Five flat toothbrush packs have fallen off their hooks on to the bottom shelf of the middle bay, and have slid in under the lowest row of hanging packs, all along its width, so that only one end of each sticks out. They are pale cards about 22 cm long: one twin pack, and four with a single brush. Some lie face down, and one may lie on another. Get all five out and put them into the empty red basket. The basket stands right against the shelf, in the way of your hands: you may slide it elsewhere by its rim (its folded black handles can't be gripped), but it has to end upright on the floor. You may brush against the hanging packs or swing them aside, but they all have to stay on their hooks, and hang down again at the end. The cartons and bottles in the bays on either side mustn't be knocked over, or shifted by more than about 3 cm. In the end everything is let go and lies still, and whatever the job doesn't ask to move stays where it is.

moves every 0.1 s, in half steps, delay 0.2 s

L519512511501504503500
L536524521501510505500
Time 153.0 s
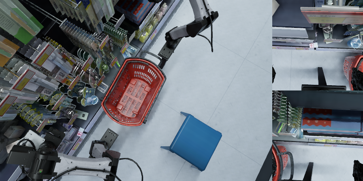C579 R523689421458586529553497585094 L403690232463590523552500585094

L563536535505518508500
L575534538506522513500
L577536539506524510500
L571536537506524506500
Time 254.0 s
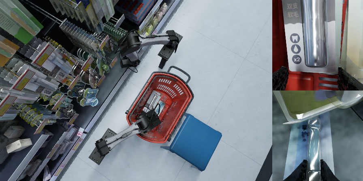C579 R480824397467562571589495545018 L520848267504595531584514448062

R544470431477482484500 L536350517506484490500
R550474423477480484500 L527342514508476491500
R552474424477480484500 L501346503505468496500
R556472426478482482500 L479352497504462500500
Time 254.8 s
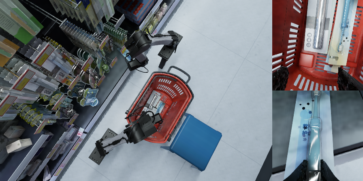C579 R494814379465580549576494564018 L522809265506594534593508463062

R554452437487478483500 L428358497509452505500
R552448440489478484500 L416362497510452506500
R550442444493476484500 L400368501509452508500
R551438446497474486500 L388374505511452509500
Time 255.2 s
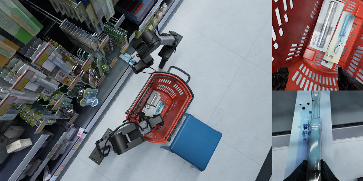C579 R501807368464586536566496575018 L519787265503592538598504483062

R546428446500468488500 L374382509512452512500
R543422447502464489500 L365388513512450512500
R538414444504460493500 L360396512512452514500
R537412445509454496500 L361400511512456514500
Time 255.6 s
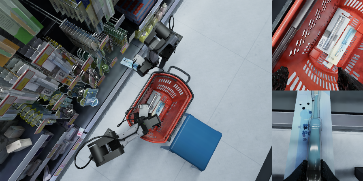C579 R507797356461589525552498585018 L508767266499590543600500502062

R537412445513450498500 L368408507512460514500
R532412442512450503500 L371414505511462516500
R527412435510450506500 L381422501510466515500
R523410430508450510500 L391426500510468515500
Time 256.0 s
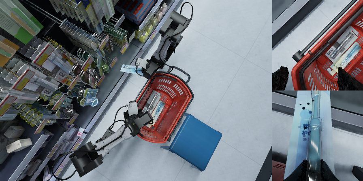C579 R511783345456589513529500596018 L493752269491588547598499522062

R524414428509448512500 L404428501511472513500
R524416428507450516500 L416426501512474512500
R529422424506450517500 L428430504513476510500
R531424421503450518500 L434432505514478508500
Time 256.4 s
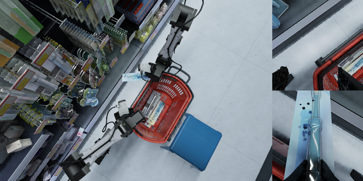C579 R515773334452588501506501600018 L481745269482587547594501533062

R532428414500450519500 L442442503512482507500
R534430408496450519500 L447446503512484507500
R538436404494448518500 L460454502509486508500
R541440399493448516500 L467460504508490507500
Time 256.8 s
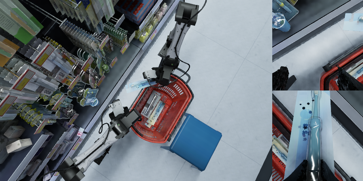C579 R523764319449585486474500597018 L474738269477585548591501541062

R545454394493448512500 L473466503509492505500
R550468385492446509500 L475470504509492505500
R550510381495446501500 L477470503509492505500
R552544382499446495500 L477470503509492505500
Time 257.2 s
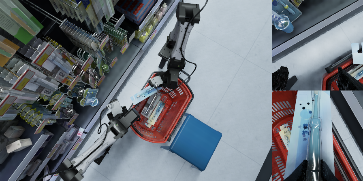C579 R530759307451583473449498586018 L472737269476584548590502543062

R542578390502452489500 L477470503509492505500
R536594396503456488500 L477470503509492505500
R528604402501460487500 L477470503509492505500
R521608410501466487500 L482474503508494502500
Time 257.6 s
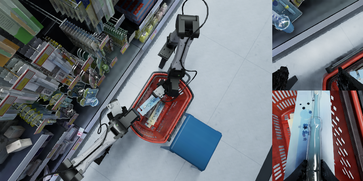C579 R536771296461587469430494571018 L472737269475584548590502543062

R516604419498472487500 L485478502506494501500
R506602427496478491500 L485478502506494501500
R501594436493482491500 L485478502506494501500
R500592442494484494500 L486478503506494501500
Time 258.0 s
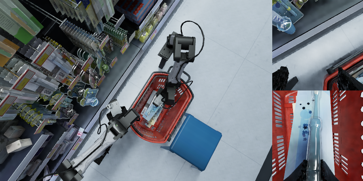C579 R540793289472592473419493559018 L471736269474584548590502544062

R501584447491488495500 L486478503506494501500
R499580451490490497500 L486478503506496501500
R501574456490494497500 L486478503506496501500
R498570460490496497500 L486480503506496501500
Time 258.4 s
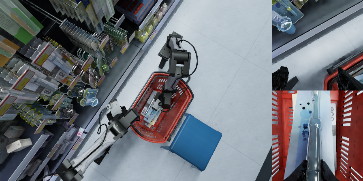C579 R540810286477594475415493553018 L471736269474584548590502544062

R498568464489498498500 L486480503505496503500
R499566467489498498500 L486480503505496503500
R505564480489498498500 L486480503505496503500
R511562490489498498500 L486480503505496503500
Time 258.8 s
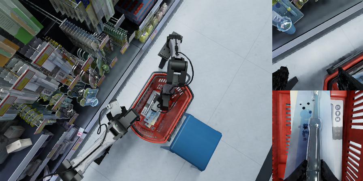C579 R540822285478594475414494551018 L471736269474584548590502544062

R515560498489500498500 L486480503505496503500
R522560499489500498500 L489482503506496501500
R523562504489500498500 L491488499
R526568515 L494496499
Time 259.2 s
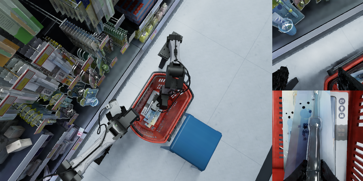C579 R540832286478594473414495551018 L470734269473583549589502545062

R527564521
R526560523
R523552523
R522548525507500497500
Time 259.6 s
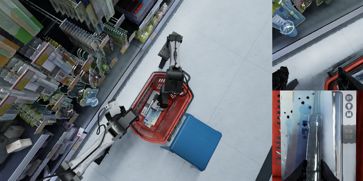C579 R542839287477592468414497552018 L470733269473582550589502546062

R520540528509500496525
R518534529509500496525
R515526525509500496514
R513518513505502496500
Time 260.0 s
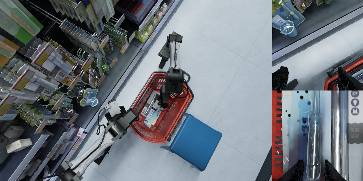C579 R543843288477592467414497551035 L470733269473582550589502546062

R513514510
R513514510
R513486510
R513458510
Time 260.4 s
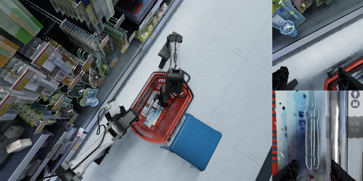C579 R543844289477592469414496551042 L470733269473582550589501546062

R513412505
R511368481
R508334458492500498500
R509322457490500497500
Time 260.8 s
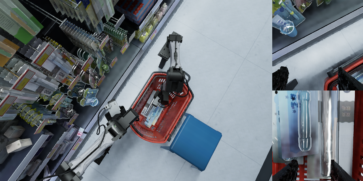C579 R544839296478594474414494551042 L470733269473582550589501546062

R512330479
R513340498
R514356511507500497500
R514364515509500496500
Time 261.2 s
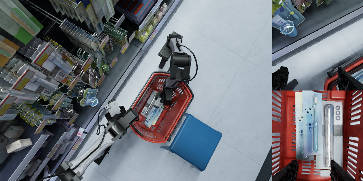C579 R543810288477592467414498552042 L470733269473582550589501546062

R515374518511500497500
R514382520511500497500
R513392517511500497500
R512394507507500497500
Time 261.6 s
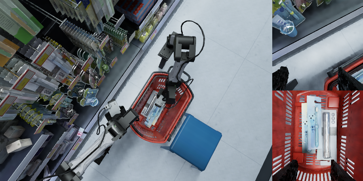C579 R543788288477592467415498552042 L470733269473582550589501546062

R510400499
R511404497
R509432496
R509454496
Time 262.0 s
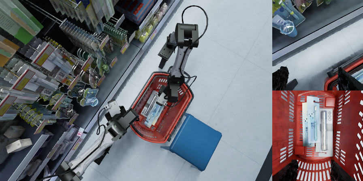C579 R544775290478593470415497552042 L470733269473582550589501546062

R509472496
R510474492
R508472486
R509470482494500499500
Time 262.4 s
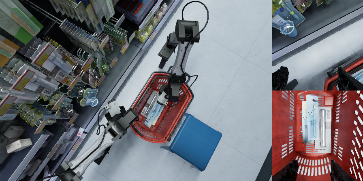C579 R544771291478594473415495552042 L470733269473582550589501546062

R507470481494500499500
R508470479493500500500
R508470479491498499500
R508470479491498499500
R508470479493500500500
R507470481494500499500
R507470481493500500500
R508470479491500499500
R508470479491500499500
R508470479493500500500
R508470479493500500500
R508470479493500500500
R506470478491500499500
R506470478491500499500
R506470478491500499500
R508470479493500500500
R507470481493500500500
R507472481493500500500
R505474484494500499500
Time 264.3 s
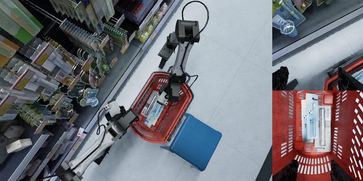C579 R544771291478594473414495551042 L469733269472582550589502546062

R505474484493500500500
R505474484493500500500
R505476484493500500500
R505476484493500500500
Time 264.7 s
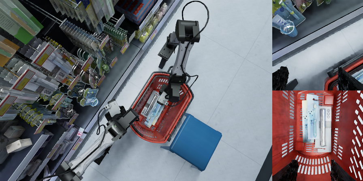C579 R544770291478594473414495551042 L469733269472582550589502546062

R505476484494500499500
R504476486494500499500
R505476484494500499500
R505476484493500500500
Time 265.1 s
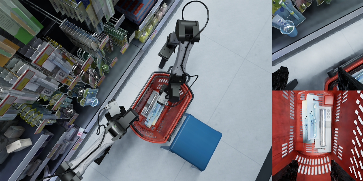C579 R544770291478594473414495551042 L469733269472582550589502546062

R505476484493500500500
R505476484493500500500
R505476484494500499500
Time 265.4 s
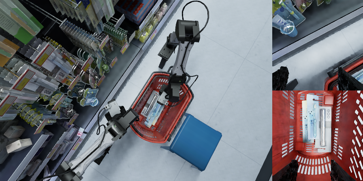C579 R544770291478594473414495551042 L469733269472582550589502546062

done
